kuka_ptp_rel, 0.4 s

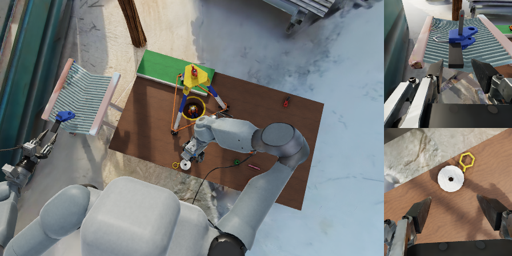R joints -151 -73 75 97 19 4 -43, 283 -21 214, -30 14 -94, 40 92 1, 71. L joints -37 58 105 -95 -59 -24 38, 181 578 362, 94 -3 -35, -4 -100 0, 43. Camera 115 -83 1541, 23 7 -97, 30 -95 0

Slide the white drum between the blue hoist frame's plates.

R: PTP_REL {A1 -0.61, A2 -1.30, A3 -0.02, A4 -0.02, A5 -0.09, A6 -0.54, A7 -0.31}
R: GRIP(71.7)
L: GRIP(43.7)
